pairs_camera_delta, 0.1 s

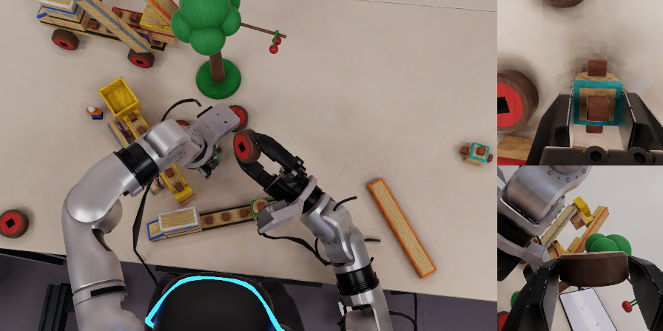R 0 -27 761, -76 -64 -8, 46 -45 -77, 51. L -74 -19 934, 20 9 98, 68 70 -20, 31. Camera 917, 0 -27 -96

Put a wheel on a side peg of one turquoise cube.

R: position x=+1 y=+2 z=+5 rotation rx=-7.1 ry=-0.4 rz=-0.4 grip=-40 | L: position x=+0 y=-11 z=-38 rotation rx=+0.1 ry=+0.2 rz=+0.0 grip=-31
